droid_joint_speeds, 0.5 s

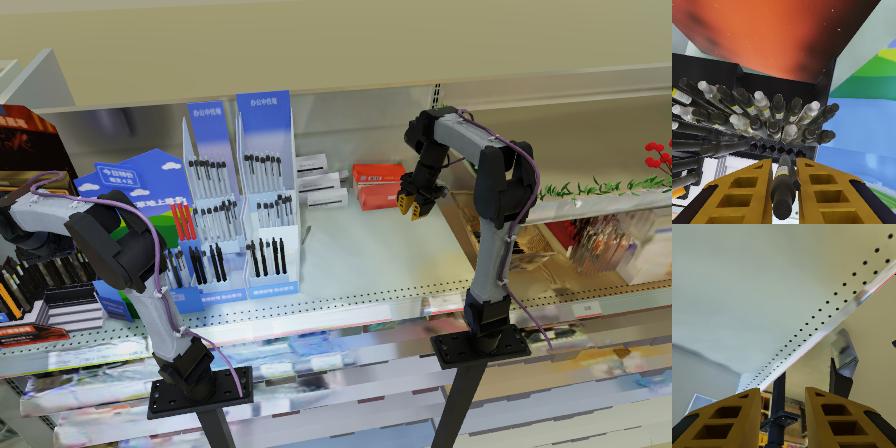R joints 10 100 93 -88 -17 66, 282 -213 314, -14 28 -95, -84 -54 -4, 22. L joints 55 95 83 -52 25 37, 285 590 324, 57 8 -82, 18 -98 3, 10. Camera -507 117 1004, 74 -13 -66, -18 -98 0

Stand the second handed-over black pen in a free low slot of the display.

[0.00, 0.00, 0.00, 0.00, 0.00, 0.00, 0.76, -0.01, -0.01, -0.01, 0.02, -0.02, -0.01, 1.00]
